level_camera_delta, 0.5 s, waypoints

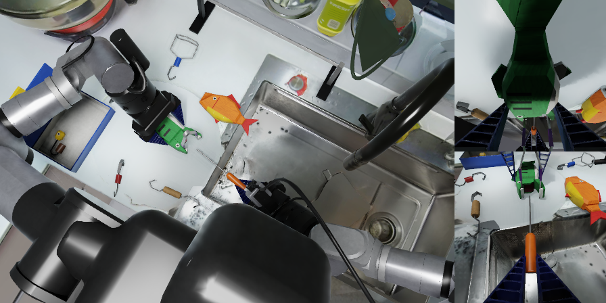R 32 989 110, -66 52 54, 64 0 77, 16. L -140 984 243, 33 91 -26, 62 -1 78, 65. Camera 1203, 0 98 19, 100 0 0

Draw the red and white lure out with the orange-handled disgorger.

R470498524500500501484 L500500500500500500492
